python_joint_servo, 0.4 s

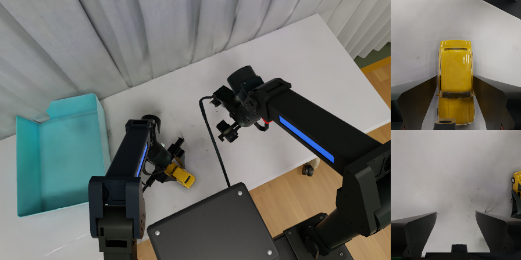R joints 5 108 72 -48 -9 -12, 358 -190 143, 11 14 -98, -31 94 10, 61. L joints -26 150 106 -69 29 -51, 315 9 21, -49 -29 -82, -52 85 1, 44. Camera 186 7 844, 28 -12 -95, -40 -92 0
right.servo_j([0.085, 1.885, 1.260, -0.835, -0.154, -0.217])
right.gripper.move(0.061)
left.servo_j([-0.457, 2.623, 1.857, -1.197, 0.498, -0.885])
left.gripper.move(0.044)

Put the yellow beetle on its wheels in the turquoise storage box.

right.gripper.move(0.060)
left.servo_j([-0.452, 2.603, 1.858, -1.213, 0.493, -0.886])
left.gripper.move(0.000)
